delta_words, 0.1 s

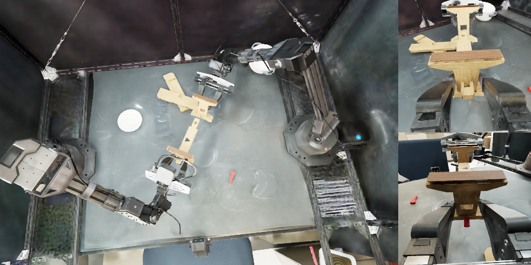R 8 804 371, -38 3 -92, -92 0 38, 34. L -75 789 174, 35 34 87, 93 0 -37, 33. Camera 923, -1 95 31, 100 2 0

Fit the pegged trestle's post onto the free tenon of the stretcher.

R left 3 down 1 near 6 tipaway 0 close 34 L up 1 away 1 tipaway 0 close 33
